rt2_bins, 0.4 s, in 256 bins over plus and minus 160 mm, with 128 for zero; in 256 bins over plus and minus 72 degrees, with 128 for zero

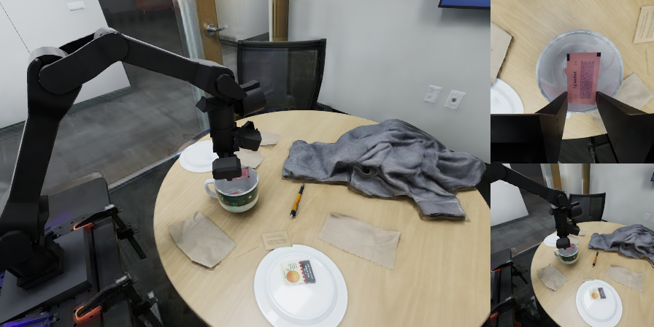R 418 28 117, -1 0 -100, -43 -90 0, 32. Camera 239 -421 531, 35 69 -63, 86 -51 -8

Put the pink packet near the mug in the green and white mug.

0 132 128 107 128 127 129 175
